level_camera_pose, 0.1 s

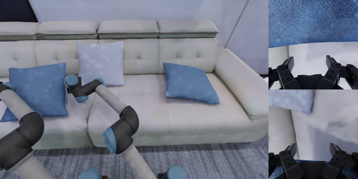R -538 718 809, -50 66 56, 9 68 -73, 73. L -962 696 716, 0 72 70, 11 69 -71, 71. Camera 850, 0 69 73, 100 0 0
R366679452450566556509568427073 L260674429500572570511569429071

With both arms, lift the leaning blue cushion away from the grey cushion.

R364680451449566556509568427073 L259676429501572570511569429071
